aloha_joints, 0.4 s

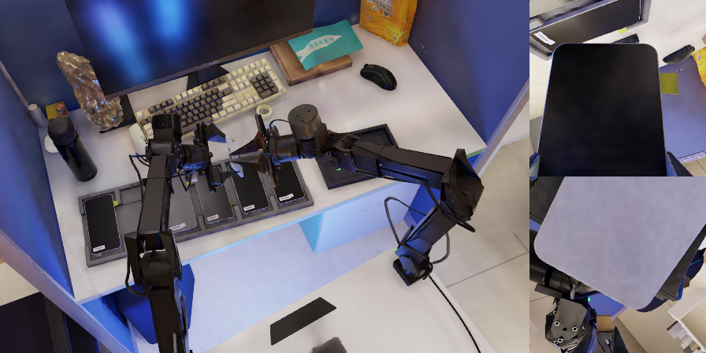R joints 29 82 61 4 -29 117, 348 -7 271, 46 84 -28, -64 10 -77, 11. L joints -22 123 112 -50 50 -100, 404 -25 183, -7 -84 -54, 90 -29 34, 76. Camera -226 225 1209, 45 -24 -86, -48 -88 -1
[-0.381, 2.141, 1.962, -0.868, 0.871, -1.737, 0.86, 0.498, 1.428, 1.066, 0.070, -0.511, 2.042, 0.13]

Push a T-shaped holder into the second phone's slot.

[-0.381, 2.140, 1.962, -0.868, 0.871, -1.737, 0.70, 0.483, 1.448, 1.042, 0.131, -0.556, 2.073, 0.00]
